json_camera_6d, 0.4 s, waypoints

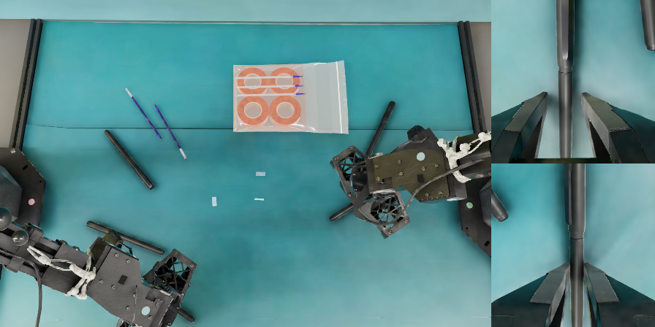R 207 63 804, 13 22 97, 54 80 -25, 9. L -145 221 757, -14 20 97, 57 -79 24, 25. Camera 801, 0 -30 -95
{"right": {"position": [0.207, 0.063, 0.804], "rotation": [0.834, -0.552, 0.014, 0.537, 0.804, -0.255], "gripper": 0.009}, "left": {"position": [-0.145, 0.221, 0.757], "rotation": [-0.813, -0.582, 0.005, 0.566, -0.788, 0.241], "gripper": 0.025}}

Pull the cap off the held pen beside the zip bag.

{"right": {"position": [0.204, 0.050, 0.763], "rotation": [0.767, -0.642, -0.009, 0.623, 0.747, -0.232], "gripper": 0.000}, "left": {"position": [-0.145, 0.218, 0.746], "rotation": [-0.810, -0.587, 0.006, 0.571, -0.785, 0.239], "gripper": 0.026}}
